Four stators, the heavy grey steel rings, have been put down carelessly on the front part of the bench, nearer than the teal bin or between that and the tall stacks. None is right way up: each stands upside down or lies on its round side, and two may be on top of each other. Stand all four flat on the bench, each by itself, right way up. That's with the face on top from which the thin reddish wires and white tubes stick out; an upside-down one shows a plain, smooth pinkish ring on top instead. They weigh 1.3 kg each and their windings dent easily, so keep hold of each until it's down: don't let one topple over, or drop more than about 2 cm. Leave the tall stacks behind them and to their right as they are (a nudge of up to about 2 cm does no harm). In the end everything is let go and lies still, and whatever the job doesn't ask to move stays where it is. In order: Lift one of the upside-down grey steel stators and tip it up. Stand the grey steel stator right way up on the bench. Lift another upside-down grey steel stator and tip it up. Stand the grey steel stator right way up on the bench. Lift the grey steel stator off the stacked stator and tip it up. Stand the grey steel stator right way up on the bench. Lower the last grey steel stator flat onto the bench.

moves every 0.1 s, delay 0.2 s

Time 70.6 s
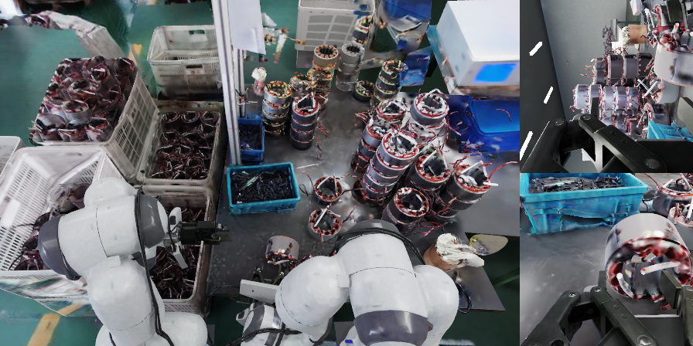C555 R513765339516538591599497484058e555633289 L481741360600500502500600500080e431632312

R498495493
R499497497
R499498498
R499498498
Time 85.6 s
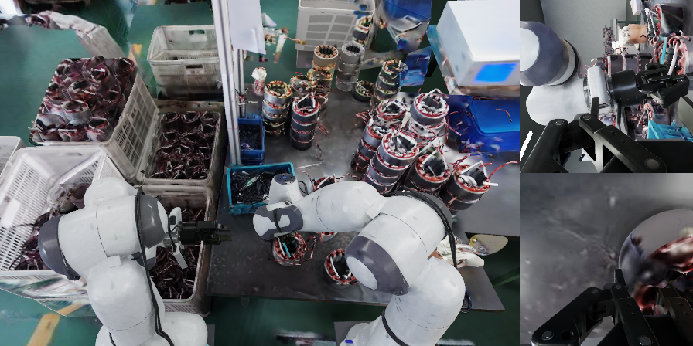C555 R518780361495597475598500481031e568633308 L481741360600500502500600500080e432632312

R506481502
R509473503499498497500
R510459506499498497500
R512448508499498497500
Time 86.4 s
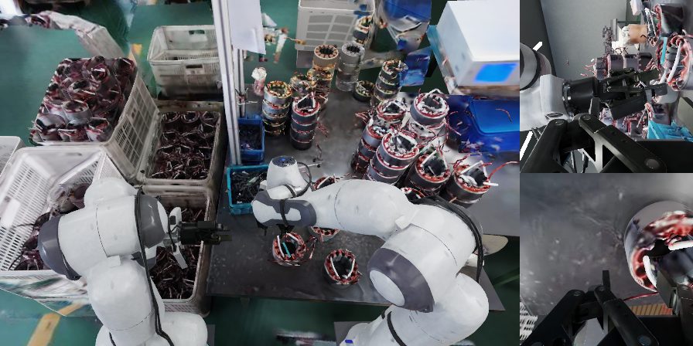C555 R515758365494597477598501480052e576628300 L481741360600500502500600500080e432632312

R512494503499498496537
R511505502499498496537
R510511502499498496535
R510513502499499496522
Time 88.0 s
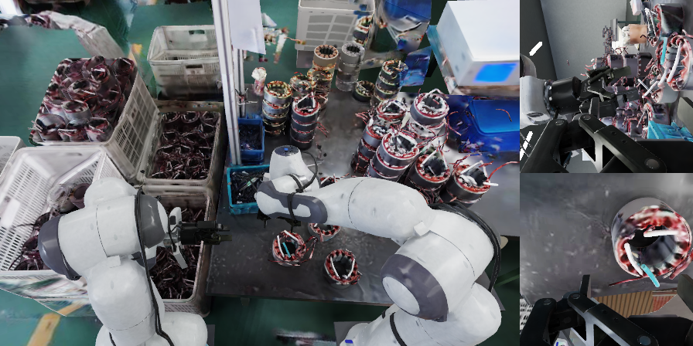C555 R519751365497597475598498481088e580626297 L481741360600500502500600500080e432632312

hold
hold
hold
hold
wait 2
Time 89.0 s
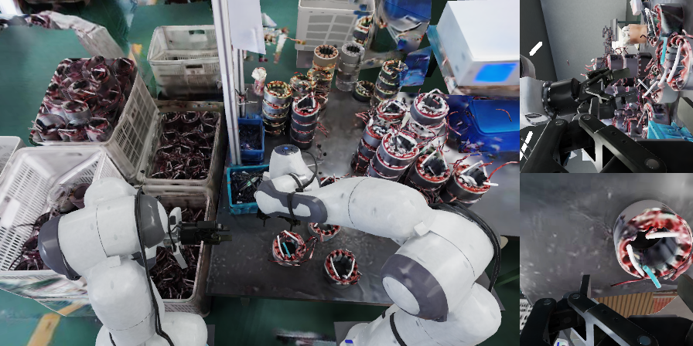C555 R518750366497597476598499481088e580626297 L481741360600500502500600500080e432632312

hold
hold
hold
hold
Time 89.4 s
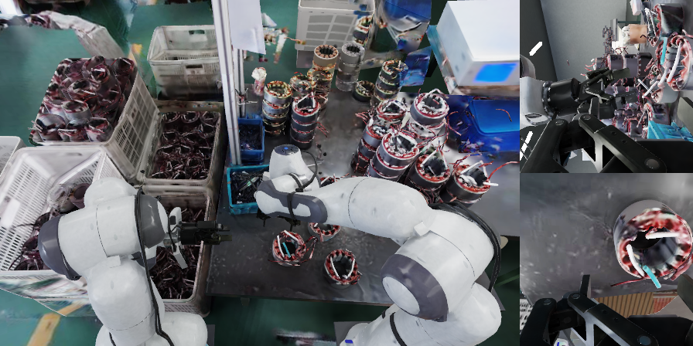C555 R518750366497597476598499481088e580626297 L481741360600500502500600500080e432632312

done
